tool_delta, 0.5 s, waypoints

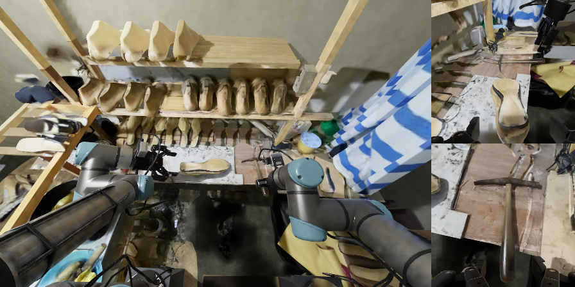R 212 669 248, -3 96 26, 99 -1 14, 62. L -175 598 306, 80 58 16, 19 1 -98, 88. Camera 752, -2 82 57, 100 2 0

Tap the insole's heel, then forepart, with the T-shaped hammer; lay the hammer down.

R499500498500500501499 L502500497500500500499
